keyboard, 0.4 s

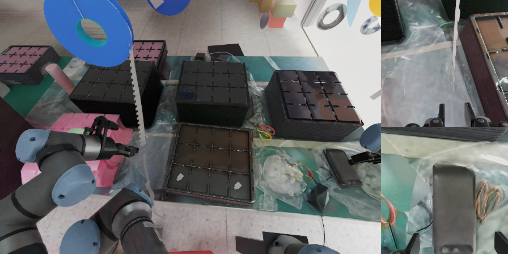R 647 631 220, 0 100 8, 100 0 3, 87. L -251 567 264, 36 86 35, 90 -22 -38, 27. Camera 750, -4 84 54, 100 4 0

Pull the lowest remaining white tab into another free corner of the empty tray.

L> d7 f11 w14
